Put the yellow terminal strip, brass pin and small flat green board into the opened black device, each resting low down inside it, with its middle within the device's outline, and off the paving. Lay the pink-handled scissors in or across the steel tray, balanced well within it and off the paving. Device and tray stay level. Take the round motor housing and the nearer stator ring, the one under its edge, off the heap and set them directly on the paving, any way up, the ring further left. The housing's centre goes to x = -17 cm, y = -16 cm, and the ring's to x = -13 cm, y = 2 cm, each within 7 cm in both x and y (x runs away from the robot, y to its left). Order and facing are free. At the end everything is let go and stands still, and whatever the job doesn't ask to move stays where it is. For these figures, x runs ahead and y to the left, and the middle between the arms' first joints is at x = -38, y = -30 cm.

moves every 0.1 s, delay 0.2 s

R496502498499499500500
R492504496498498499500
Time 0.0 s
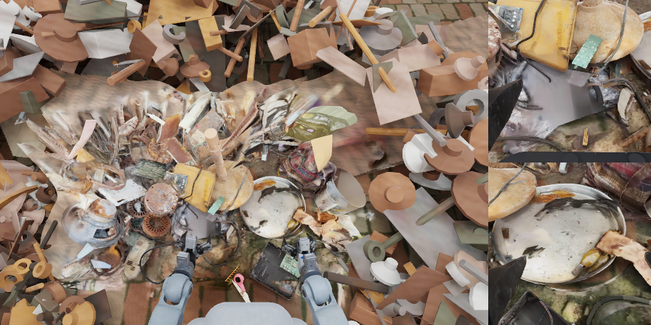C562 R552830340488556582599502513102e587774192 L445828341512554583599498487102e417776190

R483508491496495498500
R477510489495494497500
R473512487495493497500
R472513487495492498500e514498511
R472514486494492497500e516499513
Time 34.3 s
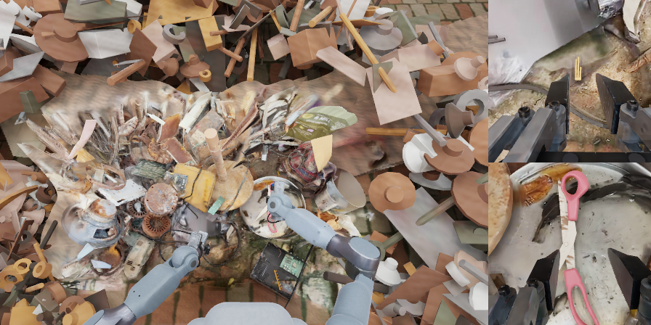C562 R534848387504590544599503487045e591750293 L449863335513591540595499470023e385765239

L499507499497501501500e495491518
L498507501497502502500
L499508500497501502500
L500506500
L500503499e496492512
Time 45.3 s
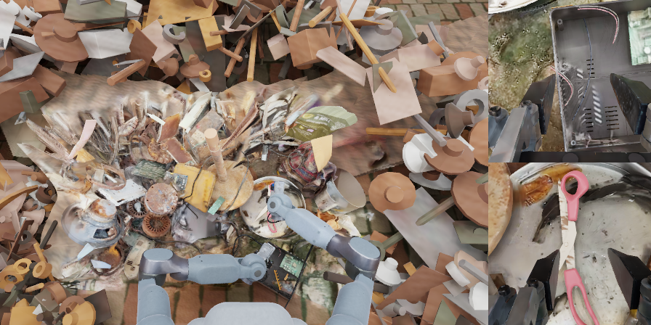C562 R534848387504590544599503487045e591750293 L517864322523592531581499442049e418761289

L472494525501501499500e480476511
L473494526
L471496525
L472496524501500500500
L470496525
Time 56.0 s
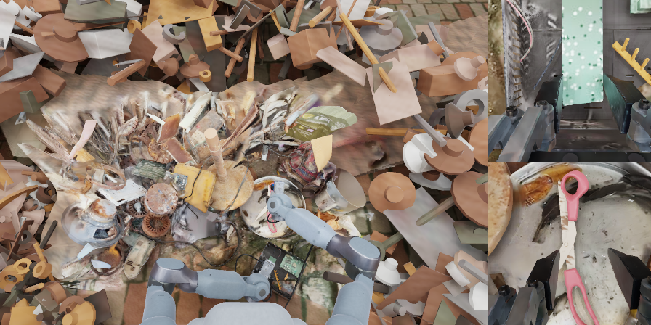C562 R534848387504590544599503487045e591750293 L521881305518593531587500450035e427771282

L500504500500500500515
L500502499500500500515
L501501499499500500513
L501501499499500500505
Le498502497
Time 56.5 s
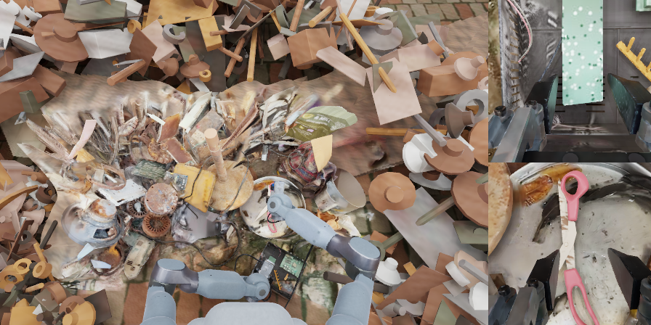C562 R534848387504590544599503487045e591750293 L520883305518593531587500450048e428772282

hold
hold
hold
hold
hold
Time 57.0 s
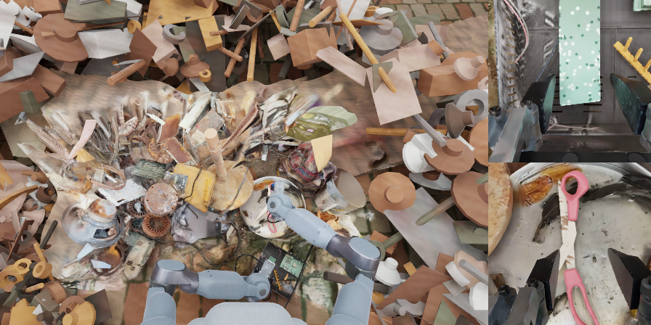C562 R534848387504590544599503487045e591750293 L521883305518593531587499450049e427772282

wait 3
L500492500
L500484500
L500469501
L500458502
L493462505501498500511e482496498
L487470507502497501511e482498495
L476484509501495502508
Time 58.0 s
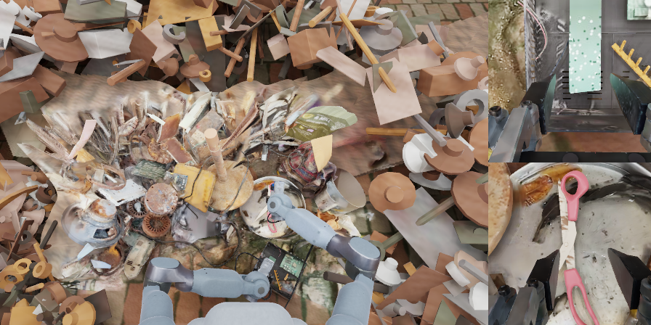C562 R534848387504590544599503487045e591750293 L518870306517593531587501451052e422769282

L472491510501494502500
L467494514502493503500
L468495514502493503500
L469494514502493503500
L468494514502492503500e483498491
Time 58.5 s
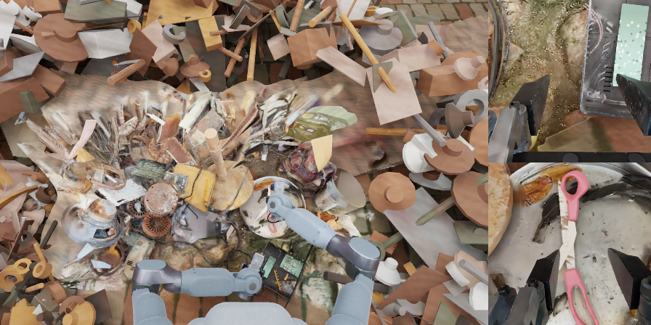C562 R534848387504590544599503487045e591750293 L503866311508593535592506461059e413767280

L468494514501492503500e483498490
L468496512501493503500
L468496513501493503500
L467495512501493503500
L467495514502493503500
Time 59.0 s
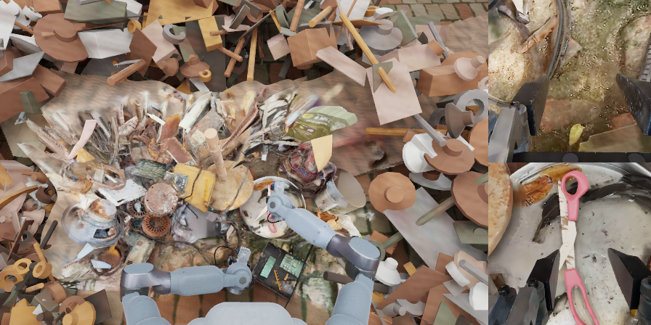C562 R534848387504590544599503487045e591750293 L486864317498593537595513473059e404765277

L468494515502493503500
L468495514502493504500
L468494515502493504500
L468495514502493503500
L466494515502492503500
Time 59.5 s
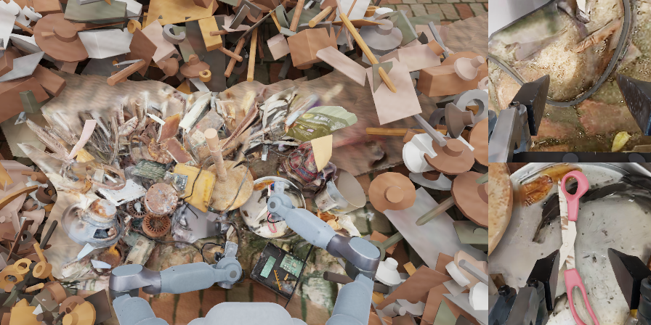C562 R534848387504590544599503487045e591750293 L469862323487591539597520485059e398761274

L466495514502492503500
L467495515502493503500e490496493
L466495515502493504500
L466496514501492504500
L466496513501492504500
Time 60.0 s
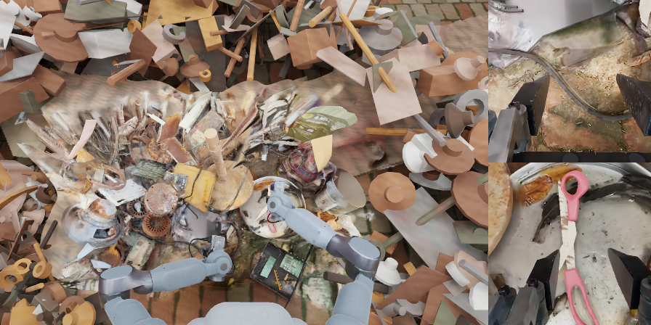C562 R534848387504590544599503487045e591750293 L452859329477589539597525498059e392758272

L465495515502493504500
L465495515502493503500
L466495515502492503500
L466495516502492504500
L466495515502493504500
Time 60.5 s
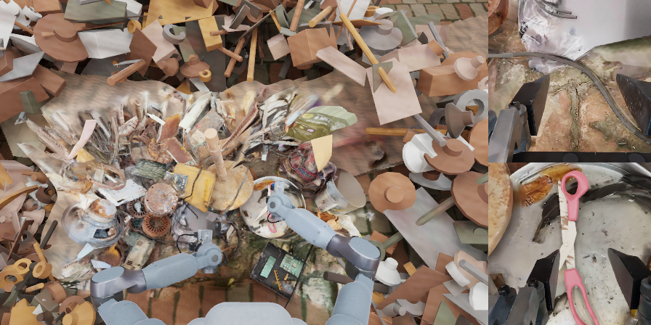C562 R534848387504590544599503487045e591750293 L434858335467587537594531511059e388755271

L465495515502493504500
L465495515502492503500
L466495515502492503500
L465495515502492504500
L466495515502493504500
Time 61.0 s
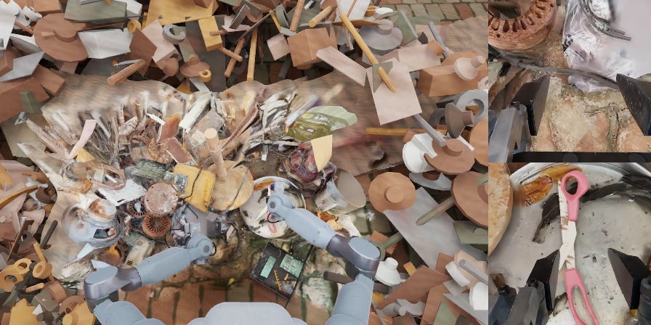C562 R534848387504590544599503487045e591750293 L417856341457584535590537523059e385752270

L465495515502492504500
L465495514502492503500
L466495515502492503500
L466495514502493503500
L470496513501494503500
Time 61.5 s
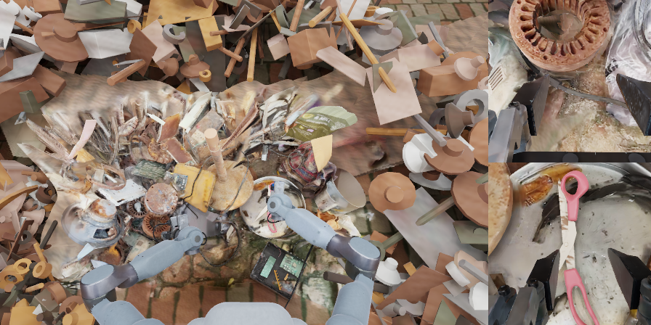C562 R534848387504590544599503487045e591750293 L400854347448580531584541535059e384750271

L478497509501495503500
L483497508501496502500
L487497507501497501500
L487497507501497501500
L490498506
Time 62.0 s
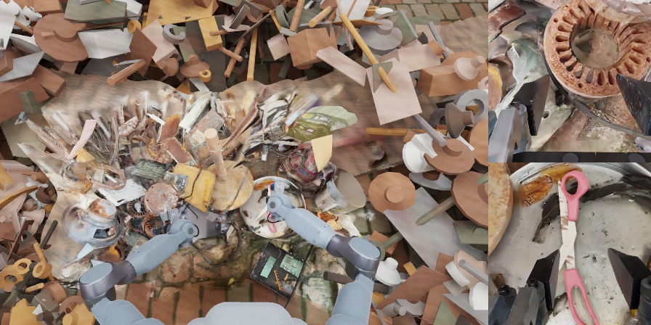C562 R534848387504590544599503487045e591750293 L389853351443577527579544542059e384750271

L492498505500498501500
L495498504
L495498504501498501500
L495499503
L494498504
